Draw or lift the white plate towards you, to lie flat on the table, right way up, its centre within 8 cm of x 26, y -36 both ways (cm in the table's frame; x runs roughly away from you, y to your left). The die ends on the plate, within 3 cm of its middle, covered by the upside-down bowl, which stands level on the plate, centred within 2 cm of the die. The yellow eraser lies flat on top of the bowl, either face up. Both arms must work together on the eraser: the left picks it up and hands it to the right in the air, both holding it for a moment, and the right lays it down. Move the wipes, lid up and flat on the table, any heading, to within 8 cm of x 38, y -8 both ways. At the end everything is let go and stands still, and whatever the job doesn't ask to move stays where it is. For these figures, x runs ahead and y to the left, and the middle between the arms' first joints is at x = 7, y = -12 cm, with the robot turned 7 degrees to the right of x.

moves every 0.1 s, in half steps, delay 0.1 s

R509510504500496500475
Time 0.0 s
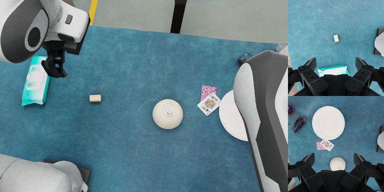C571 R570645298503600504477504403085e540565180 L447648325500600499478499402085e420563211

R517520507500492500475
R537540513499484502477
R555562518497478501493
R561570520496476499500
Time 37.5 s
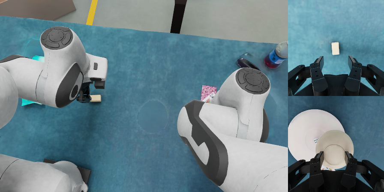C571 R554697290499600492400499498046e540557207 L451699322499600500498500400054e429555243

R587494479503498495490 L507538504500490500500
R566492492503496495490 L504522505501492498500
R552504501504496493490 L503512507501494498500
R541512511504494493490 L502506508501494498500
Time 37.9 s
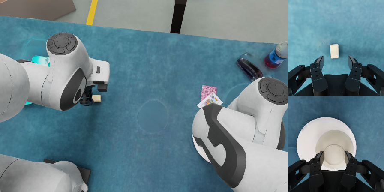C571 R563698285498600492400498500046e540557206 L451704321499600499500499400054e431555250

R537518513504494493490 L502506508501494498500
R534522514503494495490 L502506508501494498500
R532522514501494496490 L502506508501494498500
R530520516499494497490 L502506508501494498500
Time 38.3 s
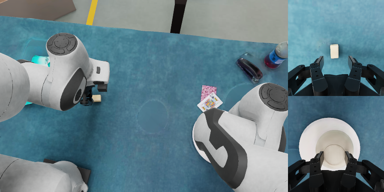C571 R565701283499600494400499501046e540557207 L451704321499600499500499400054e431555251

R528520519499492497490 L503506509501494498500
R527520521502492497490 L503506507
R524520521502492497490 L504504505
R523516520502492497490 L504504505
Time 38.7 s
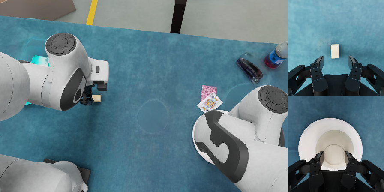C571 R566704283499600493400499501046e541556211 L451704322500600500502500400054e431555251

R523510520499494497490 L504502505
R523506520499494497490 L504502505
R523502523502494497490 L504502505
R522500525502494497490 L504502505
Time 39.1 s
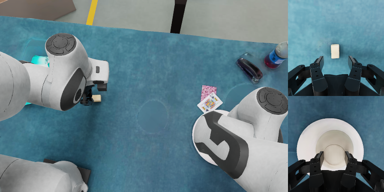C571 R566705283499600493400499501046e543556213 L451704322500600500502500400054e431555251

R522500525502494497490 L504502505
R523500523502494497490 L504502505
R523500523502494497490 L502502504
R523500523502494497490
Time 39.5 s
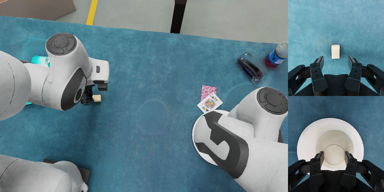C571 R566705283499600493400499501046e543556213 L451705322500600500503500400054e431555252

R523500523502494497490
R523500523502494497490
R517500521501494498490
R510500517
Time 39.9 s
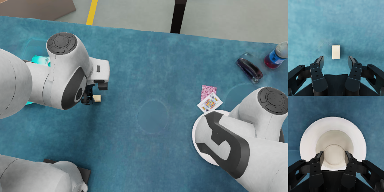C571 R568705284501600494400500500046e543556214 L451705322500600500503500400054e432555253

R504502512
R502500508
R500500507
R501498506
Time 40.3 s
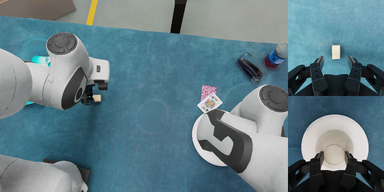C571 R568705285500600494400500499046e544556216 L451705322500600500503500400054e432555253

R501498506
R499498504
R499498504
R499498504
R499498504
R499498504
R499498504
R499500504
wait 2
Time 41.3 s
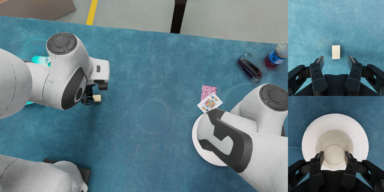C571 R569705286501600494400500498046e544556216 L451705322500600500503500400054e432555253

hold
hold
hold
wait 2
R500498500500500500516
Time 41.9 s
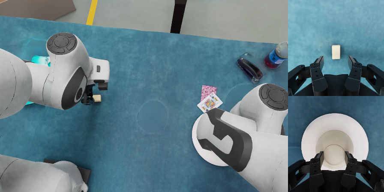C571 R568705286500600494400500498046e544556217 L451705322500600500503500400054e432555253

R500498500500500500516
R500498500500500500516
R500500500500500500511
hold
